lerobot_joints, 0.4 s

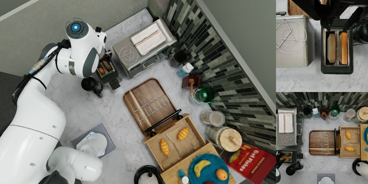R joints 41 -3 6 -123 1 120 -42, 356 389 284, 0 1 -100, -100 3 0, 36. Camera 398 90 1043, 6 8 -100, 86 -52 1
{"j1.pos": 41.0, "j2.pos": -3.1, "j3.pos": 5.9, "j4.pos": -122.6, "j5.pos": 1.0, "j6.pos": 119.5, "j7.pos": -41.7, "grip.pos": 43}

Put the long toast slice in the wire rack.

{"j1.pos": 41.1, "j2.pos": -2.0, "j3.pos": 6.3, "j4.pos": -121.3, "j5.pos": 0.5, "j6.pos": 119.3, "j7.pos": -40.8, "grip.pos": 42}
